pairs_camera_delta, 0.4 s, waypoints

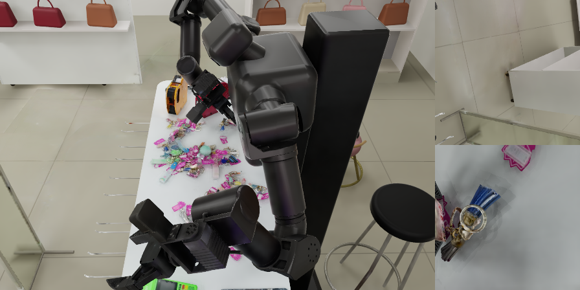R 67 -105 1579, 45 42 78, -56 -55 62, 38. L -218 256 842, -79 29 54, 27 -63 73, 103. Camera 989, 1 -75 -66

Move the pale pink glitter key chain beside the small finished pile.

R: position x=-19 y=-7 z=-45 rotation rx=-1.9 ry=+4.0 rz=+8.2 grip=-38
